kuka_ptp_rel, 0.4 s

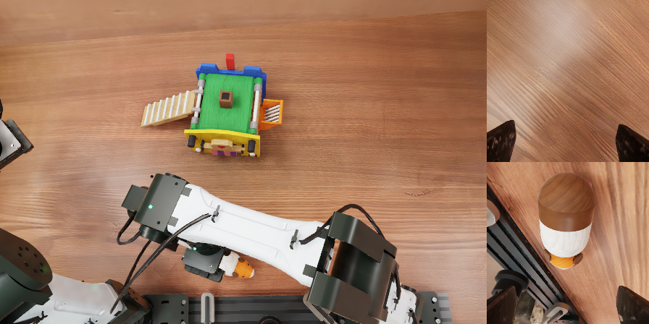R joints 69 122 102 -89 -6 -3, 106 67 104, -21 -24 -95, 93 -36 -12, 68. L joints 39 101 82 -57 1 0, 293 485 152, 20 16 -97, 64 -77 0, 72. Camera 50 10 786, 33 3 -94, -1 -100 -4

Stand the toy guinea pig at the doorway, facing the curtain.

R: PTP_REL {A1 1.82, A2 1.79, A3 -1.17, A4 3.51, A5 0.28, A6 1.97}
R: GRIP(67.8)
L: GRIP(71.8)
